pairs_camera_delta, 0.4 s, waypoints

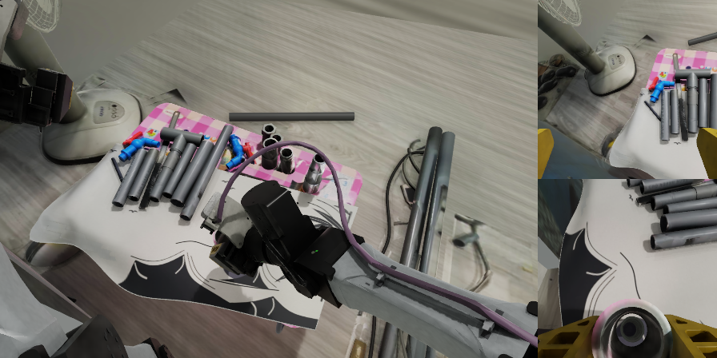R -78 107 610, -67 6 74, 44 -77 46, 39. L -326 -130 439, -16 -33 93, 94 24 25, 94. Camera 701, 0 -56 -83

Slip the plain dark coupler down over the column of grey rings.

R: position x=-2 y=+5 z=+12 rotation rx=-1.2 ry=+1.1 rz=-0.8 grip=-7 | L: position x=+0 y=+0 z=+0
